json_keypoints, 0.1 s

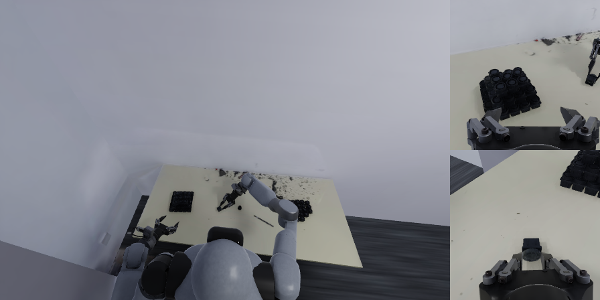R 462 41 20, -40 58 -71, 83 56 0, 28. L 300 319 163, 78 -24 -57, -30 -96 0, 90. Camera -71 4 1266, 65 4 -76, 9 -99 3
{"right": {"points": [509.6, -29.4, 104.9, 442.1, 27.1, 19.8, 482.0, 54.2, 19.8]}, "left": {"points": [206.2, 348.2, 232.1, 283.8, 266.5, 163.5, 316.2, 371.4, 163.1]}}

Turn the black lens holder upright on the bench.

{"right": {"points": [508.5, -30.0, 131.8, 444.0, 27.2, 45.8, 478.0, 50.8, 45.9]}}
